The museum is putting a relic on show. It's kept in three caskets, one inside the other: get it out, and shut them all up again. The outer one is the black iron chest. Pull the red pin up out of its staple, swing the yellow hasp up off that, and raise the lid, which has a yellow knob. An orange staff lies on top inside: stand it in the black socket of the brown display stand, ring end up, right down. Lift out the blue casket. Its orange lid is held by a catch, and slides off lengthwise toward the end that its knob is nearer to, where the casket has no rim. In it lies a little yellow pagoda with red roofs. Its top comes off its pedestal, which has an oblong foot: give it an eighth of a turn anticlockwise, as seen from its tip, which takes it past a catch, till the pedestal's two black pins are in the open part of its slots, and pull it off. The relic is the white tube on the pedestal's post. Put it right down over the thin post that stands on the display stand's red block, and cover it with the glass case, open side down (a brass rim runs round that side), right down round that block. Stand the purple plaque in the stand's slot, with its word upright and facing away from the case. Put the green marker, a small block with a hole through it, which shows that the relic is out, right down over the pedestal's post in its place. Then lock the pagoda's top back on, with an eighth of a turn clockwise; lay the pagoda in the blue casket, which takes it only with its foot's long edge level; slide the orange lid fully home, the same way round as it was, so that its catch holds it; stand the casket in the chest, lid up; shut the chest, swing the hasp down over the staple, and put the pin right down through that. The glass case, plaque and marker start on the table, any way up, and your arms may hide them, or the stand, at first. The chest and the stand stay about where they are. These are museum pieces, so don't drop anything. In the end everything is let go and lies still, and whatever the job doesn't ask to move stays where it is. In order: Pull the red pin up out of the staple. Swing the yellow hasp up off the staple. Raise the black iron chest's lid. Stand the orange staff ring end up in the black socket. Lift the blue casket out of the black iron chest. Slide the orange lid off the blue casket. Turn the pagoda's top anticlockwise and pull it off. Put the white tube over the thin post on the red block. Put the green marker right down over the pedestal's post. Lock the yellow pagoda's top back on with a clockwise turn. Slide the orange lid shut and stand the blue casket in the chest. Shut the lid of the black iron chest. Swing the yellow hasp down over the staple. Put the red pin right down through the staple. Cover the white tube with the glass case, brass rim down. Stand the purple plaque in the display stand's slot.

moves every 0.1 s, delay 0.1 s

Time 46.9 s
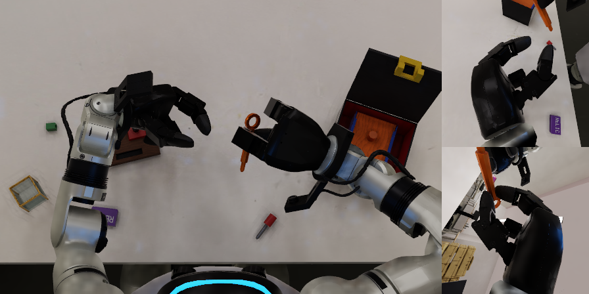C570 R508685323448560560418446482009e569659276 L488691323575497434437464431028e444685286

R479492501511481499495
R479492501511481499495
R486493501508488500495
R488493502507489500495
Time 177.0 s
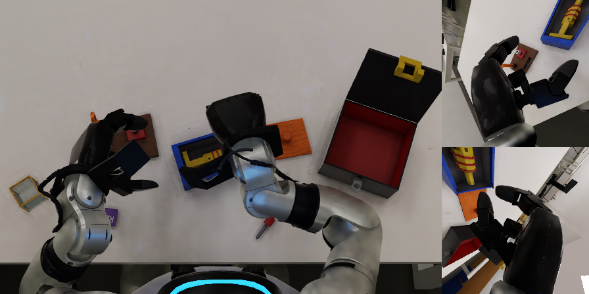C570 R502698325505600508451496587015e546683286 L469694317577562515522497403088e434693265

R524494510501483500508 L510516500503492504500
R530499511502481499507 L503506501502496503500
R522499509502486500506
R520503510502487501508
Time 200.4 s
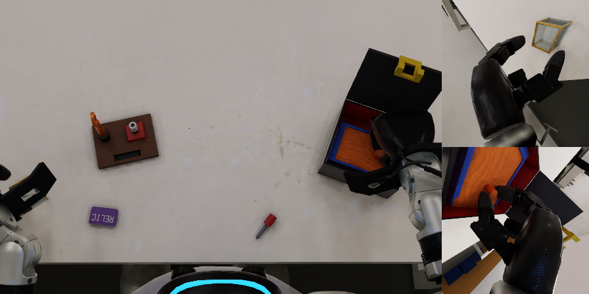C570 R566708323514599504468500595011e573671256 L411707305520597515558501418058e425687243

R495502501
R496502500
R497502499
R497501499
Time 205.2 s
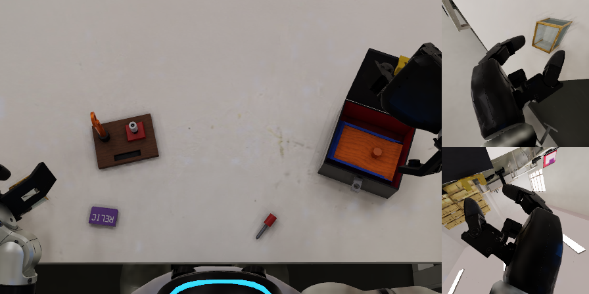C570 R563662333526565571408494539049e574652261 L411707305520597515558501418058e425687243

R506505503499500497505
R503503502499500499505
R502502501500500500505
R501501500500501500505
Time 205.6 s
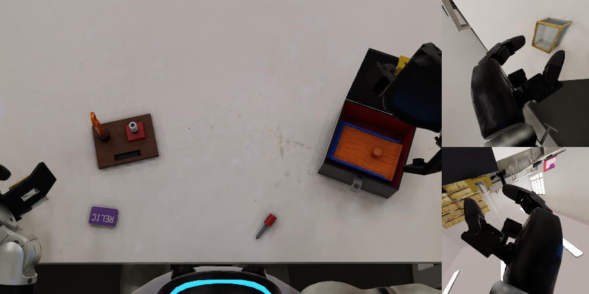C570 R564663334529564571408498539049e574652262 L411707305520597515558501418058e425687243

R501500500500501500505
R501498501501501501505
R500497501501500501505
R499498501501500501505
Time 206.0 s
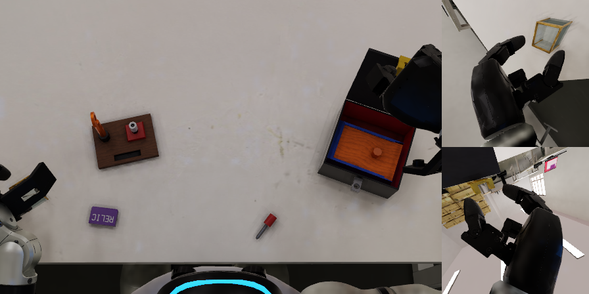C570 R565664334529565570408499539049e574652261 L411707305520597515558501418058e425687243

R499499500
hold
hold
hold
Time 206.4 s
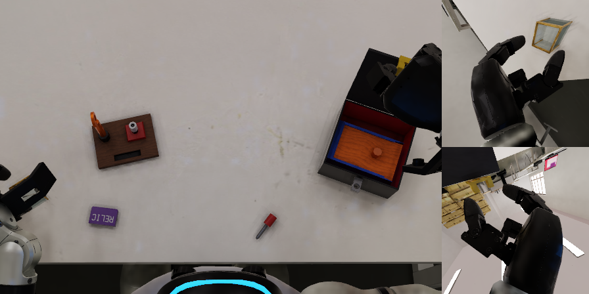C570 R565664334529564571408497540050e574653262 L411707305520597515558501418058e425687243

hold
R501504504
R502507508
R504509510
R505512508
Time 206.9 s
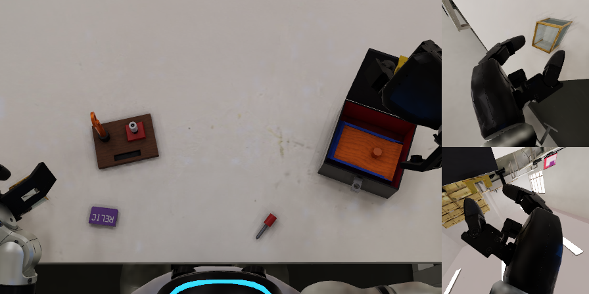C570 R564664336528564572408496539050e574653263 L411707305520597515558501418058e425687243

R505510507
R504509506499499499496
R503508506
R503509506
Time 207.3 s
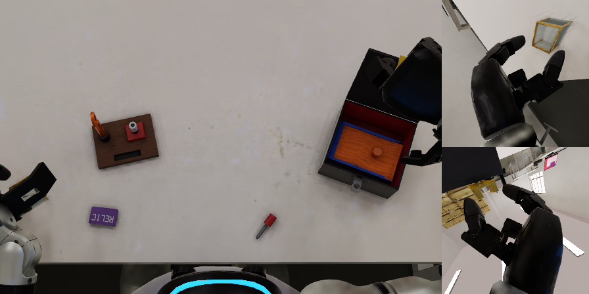C570 R565667339528564572408496539050e573655266 L411707305520597515558501418058e425687243

R502508505
R502505503499500499493
R501503502499500499493
R499502501499500499487
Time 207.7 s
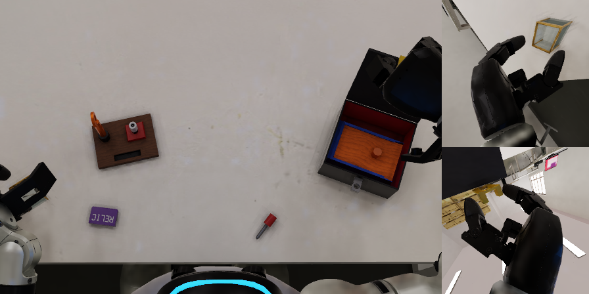C570 R566668340528564571408497539048e573656267 L411707305520597515558501418058e425687243

R499502500499500499487
R499502500499500499487
R498501500499499499492
R499501500500499500495
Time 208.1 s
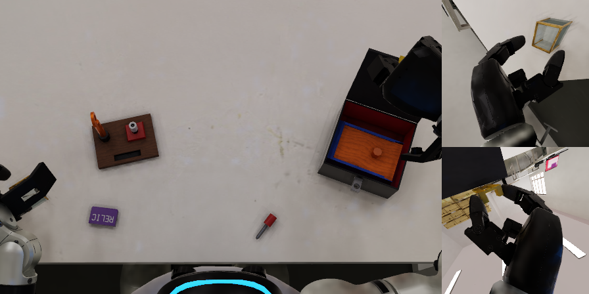C570 R566669340529564571408498540036e573656267 L411707305520597515558501418058e425687243

R499501500500499500495
R499501500500499500495
R499501500500500500505
hold
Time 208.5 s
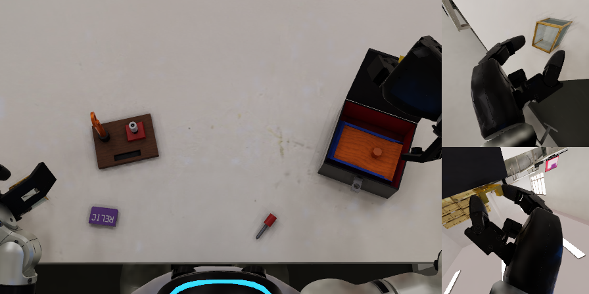C570 R566669340529564571408498539036e573656267 L411707305520597515558501418058e425687243

hold
hold
R494500488
R490499477500500500500
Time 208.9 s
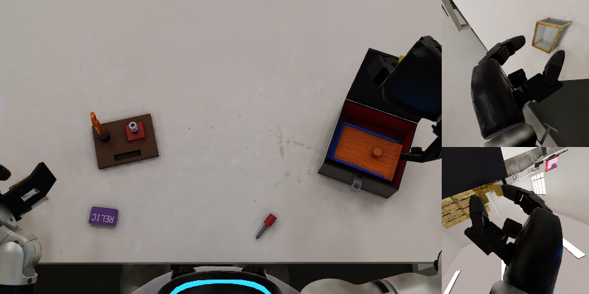C570 R566669340529564571408498540036e573656266 L411707305520597515558501418058e425687243

R486500470500499499500
R485500470
R485501471502500499500
R486500473504501499500
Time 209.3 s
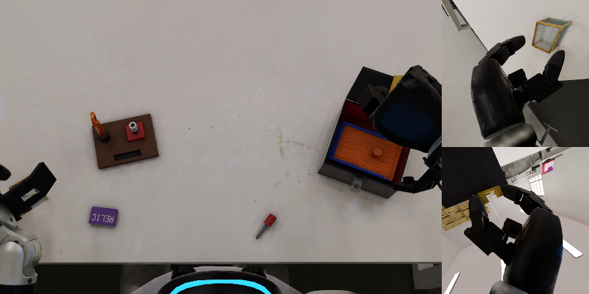C570 R562672328528566570407499538037e575653254 L411707305520597515558501418058e425687243

R487497474507501498500
R488499474507500496500
R489503475507499495500
R490506477506499496500
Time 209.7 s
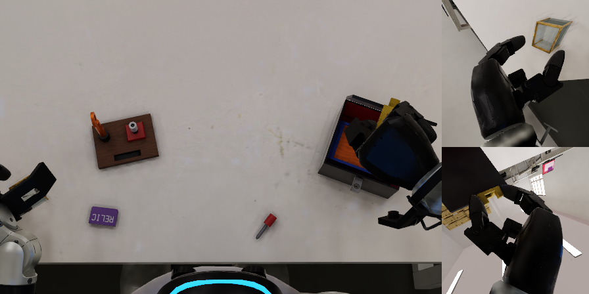C570 R557676318528565570408497539037e574663244 L411707305520597515558501418058e425687243

R491511478506500496500
R491515479505500497500
R492517483504500497500
R494517486503499497500
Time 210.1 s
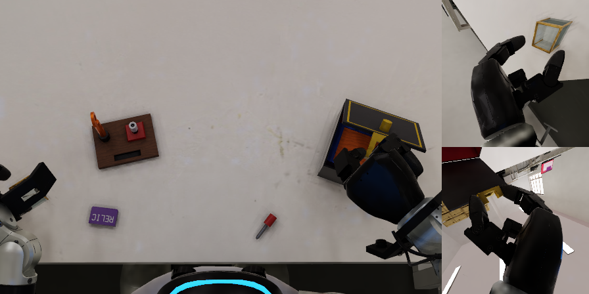C570 R554682309530561573408497539037e570672236 L411707305520597515558501418058e425687243

R495518489503499497500
R495520489
R495522491
R495524491
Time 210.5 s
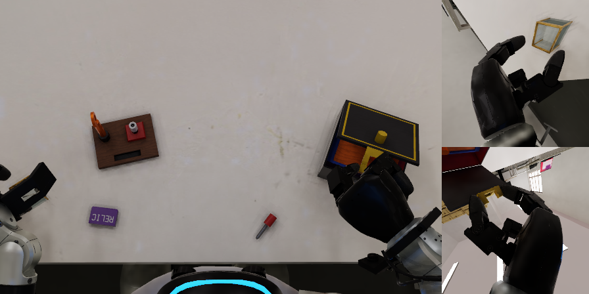C570 R553687306531557576408497539037e566677230 L411707305520597515558501418058e425687243

R496525492499500498500
R497524492
R499517495
R500516496
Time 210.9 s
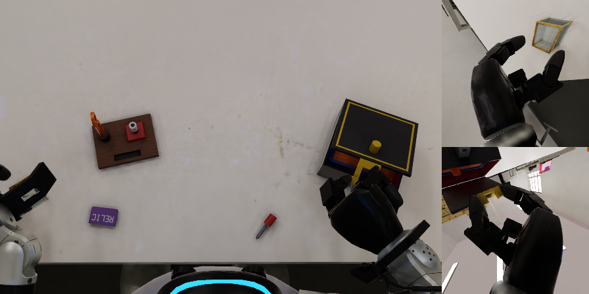C570 R551694303530557577408497539037e561681227 L411707305520597515558501418058e425687243

R500516497
R499517496
R500513497499501499500
R501512497e500494495
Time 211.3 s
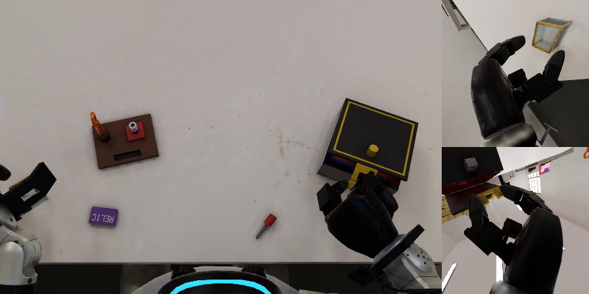C570 R551697302530557577408498538037e560682226 L411707305520597515558501418058e425687243

R501512498e502493495
R501512498
R500512498
R501509498
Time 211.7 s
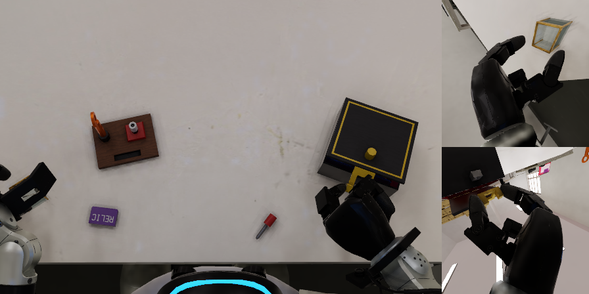C570 R551701302530557577407498538037e560681225 L411707305520597515558501418058e425687243

R501506498
R501504498e503494498
R501503499e503494498
R501502499
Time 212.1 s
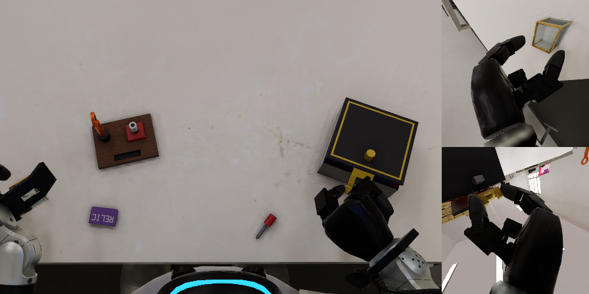C570 R551702302530556577407498538037e559681225 L411707305520597515558501418058e425687243

R501502499
R500502498
hold
hold
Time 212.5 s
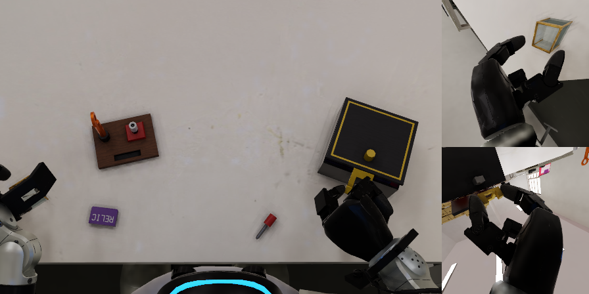C570 R551702302531556577408498538036e560681225 L411707305520597515558501418058e425687243

hold
hold
R500505499
R500508499
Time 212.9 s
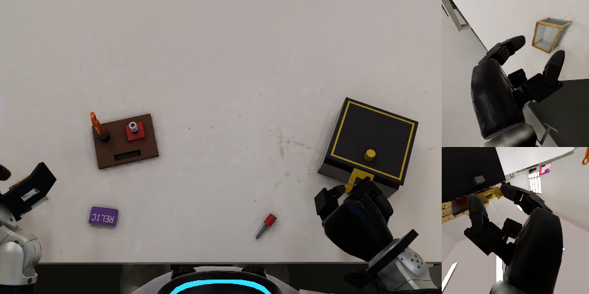C570 R551702302531556577408498539036e560680225 L411707305520597515558501418058e425687243

R501508499
R501508499
R500509499e505494500
R500510499e506492500
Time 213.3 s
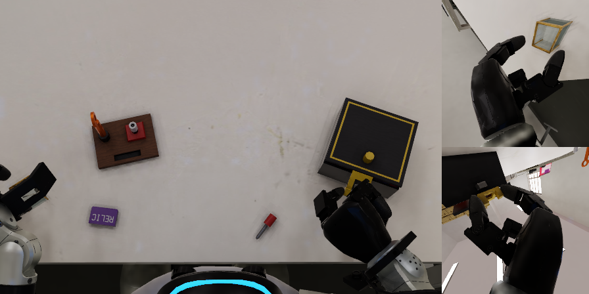C570 R551704302531557576408498539036e560681224 L411707305520597515558501418058e425687243

R500509500
R500509501
R501506501501500500522
R501504500500500500522e503497501
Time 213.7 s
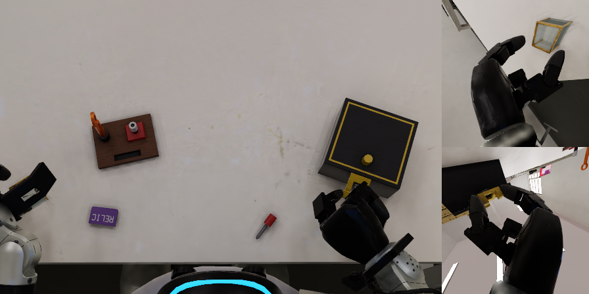C570 R551707301531557576408498539037e561679225 L411707305520597515558501418058e425687243

R500502500500499499514e504496501
R498500501500499500511
R498500500500499501508
R498500500500499501506
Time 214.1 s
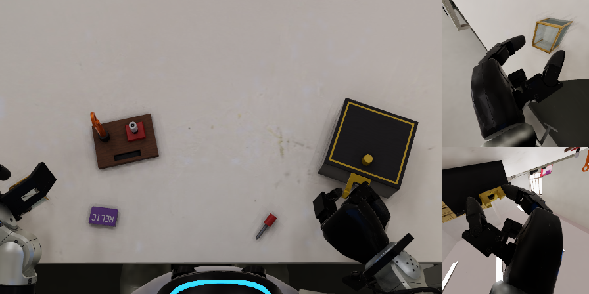C570 R552708302533556576408499540046e562678225 L411707305520597515558501418058e425687243

R498501499500499500506
R498500500500499500505
R499500500500499500505
R499500500500499500505
R500500500500500500505
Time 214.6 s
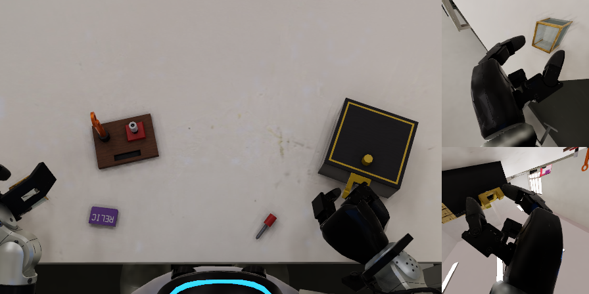C570 R551708302532556576408499539047e562678225 L411707305520597515558501418058e425687243

R500500500500500500505
R500500500500500500505
R499490496500500500505
R497480492500500500505
R496480495498500501495
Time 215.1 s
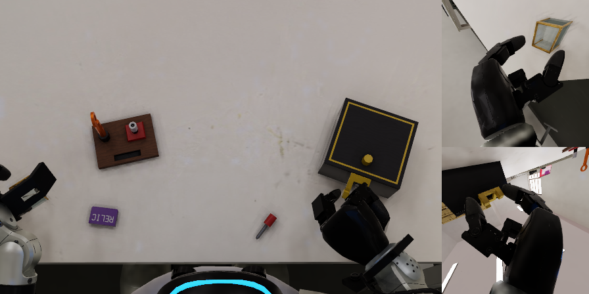C570 R551707300532557576408499539047e562677225 L411707305520597515558501418058e425687243

R497485500496501502495
R499492502494501503487e512486507
R500495501493502504488e512486507
R501496502492502504482
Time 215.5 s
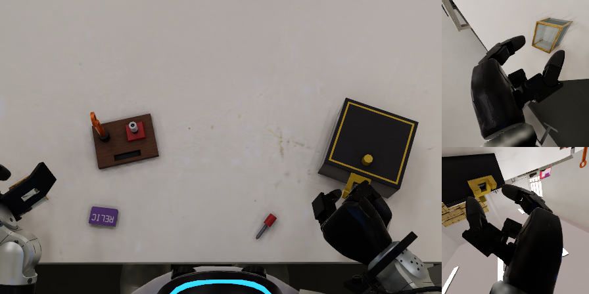C570 R550702300531562572408501539042e565672225 L411707305520597515558501418058e425687243

R501495502493503504486
R501500502492502504488
R501504503491502505493
R502511504492501505500
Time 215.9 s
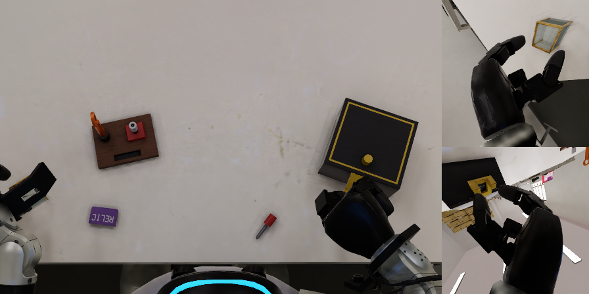C570 R550702300530570565409501541025e568669227 L411707305520597515558501418057e425687243

R503516504492501504500
R504518504497501501500
R503517504502501499500
R503512503504501498500
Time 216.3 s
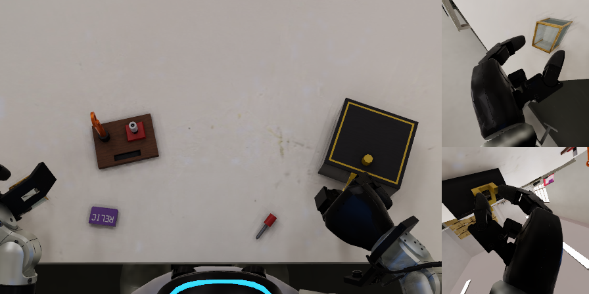C570 R550707301527575560409500541023e569670231 L411707305520597515558501418057e425687243

R504508504504501497500
R504506505504500498500
R504506506505500498500
R504505506504501498500
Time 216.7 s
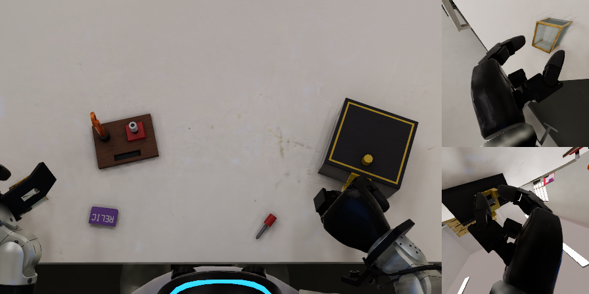C570 R551711302528573563409500541023e568674231 L411707305520597515558501418057e425687243

R504505506504501497500
R504505506504501498500
R503503506504500498500
R503501504503500499500
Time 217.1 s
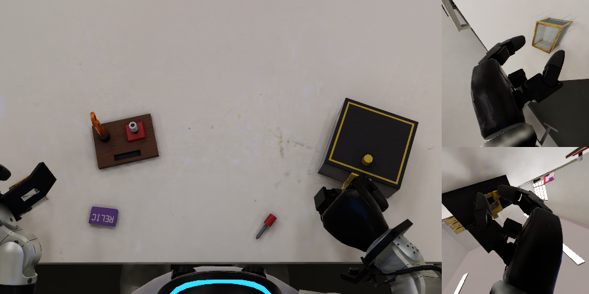C570 R552713304530570565409500541023e567676231 L411707305520597515558501418057e425687243

R502500503
R502499502
R501498502
R501498502
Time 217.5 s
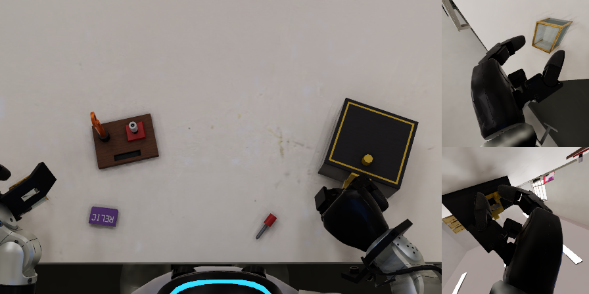C570 R552713304530569566409500541023e567677232 L411707305520597515558501418057e425687243

R501498502
R501498502
R501498502
R501499502
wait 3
